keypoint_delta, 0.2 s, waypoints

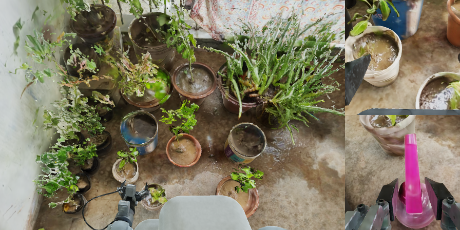R 95 1315 130, -61 69 38, 62 11 78, 36. L -165 1231 269, 10 58 81, 99 -2 -11, 101. Camera 1463, 1 89 45, 100 -1 0

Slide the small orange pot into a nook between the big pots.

R500500500500500499500500499 L500500500496500500504500500
